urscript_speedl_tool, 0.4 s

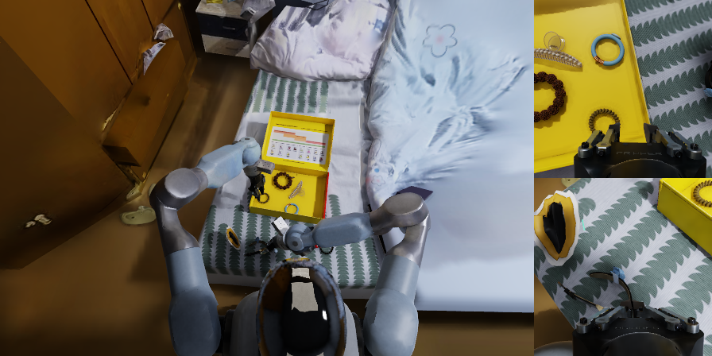R -30 1228 371, -39 90 19, 74 18 65, 3. L -55 1150 563, 12 98 -14, -40 -9 -91, 33. Camera 1267, -2 87 50, 100 2 0

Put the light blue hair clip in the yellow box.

speedl(in_tool([-0.011, 0.014, -0.006, 0.41, -0.17, -0.87]), a=5) # right
rq_move(255) # right
speedl(in_tool([0.049, 0.234, 0.031, -0.22, 0.82, 0.10]), a=5) # left
rq_move(166) # left
